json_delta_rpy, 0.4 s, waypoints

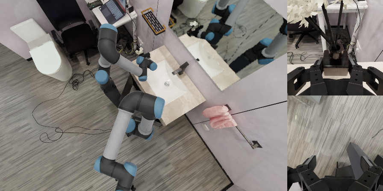R -187 -580 805, 0 -1 -100, -40 92 -1, 85. L 465 330 600, 3 83 -56, 100 -4 0, 44. Camera 62 -388 1848, 15 25 -96, 86 -51 0

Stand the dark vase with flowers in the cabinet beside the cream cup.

{"right": {"position": {"x": -0.2, "y": 0.2, "z": -0.2}, "rotation": {"roll": 0.1, "pitch": 0.0, "yaw": -0.1}}, "left": {"position": {"x": -124.0, "y": -72.1, "z": -1.4}, "rotation": {"roll": -0.1, "pitch": 0.0, "yaw": 1.2}, "grip": 0.28}}
